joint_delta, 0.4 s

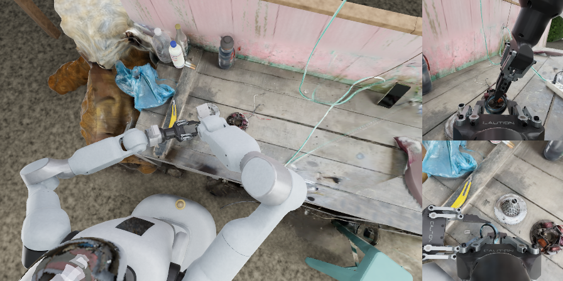R joints 57 73 -116 94 135 -22 10, 535 -46 165, 27 21 -94, 60 -80 0, 11. L joints 31 -47 27 -99 -44 12 6, 524 -27 164, 56 -74 -37, -80 -60 0, 45. Camera 240 -172 1246, 21 7 -97, 30 -95 0

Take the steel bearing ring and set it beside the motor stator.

R500499500498499499497489 L500500500500500500500518
